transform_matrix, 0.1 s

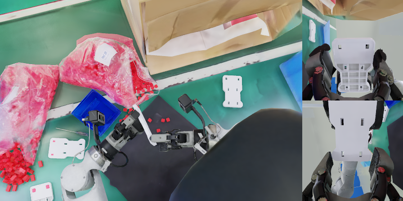R 284 -47 209, 68 72 -17, -9 -16 -98, 71. L 368 -61 201, 7 -99 13, 10 13 99, 73. Camera 201 43 1024, 21 -19 -96, -67 -74 0
right matrix: 0.731 -0.087 0.677 0.284 -0.681 -0.156 0.715 -0.047 0.043 -0.984 -0.173 0.209; gripper: 0.071
left matrix: 0.992 0.103 0.067 0.368 0.053 0.134 -0.990 -0.061 -0.111 0.986 0.128 0.201; gripper: 0.073

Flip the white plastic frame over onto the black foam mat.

right matrix: 0.731 -0.087 0.677 0.284 -0.681 -0.156 0.715 -0.047 0.043 -0.984 -0.174 0.209; gripper: 0.059
left matrix: 0.992 0.105 0.068 0.368 0.053 0.133 -0.990 -0.061 -0.113 0.986 0.126 0.201; gripper: 0.055
